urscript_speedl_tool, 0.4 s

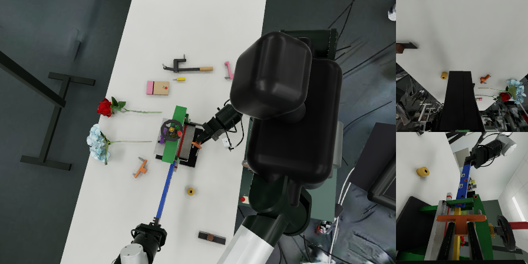R 11 1062 207, -76 20 -62, -27 -96 3, 20. L -163 1055 -132, 9 93 37, -97 0 23, 22. Camera 1250, 0 97 22, 100 0 0

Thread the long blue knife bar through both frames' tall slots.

speedl(in_tool([0.000, 0.000, 0.000, 0.00, 0.00, 0.00]), a=5) # right
rq_move(255) # right
speedl(in_tool([-0.025, 0.001, 0.022, -0.01, -0.02, 0.00]), a=5) # left
rq_move(255) # left
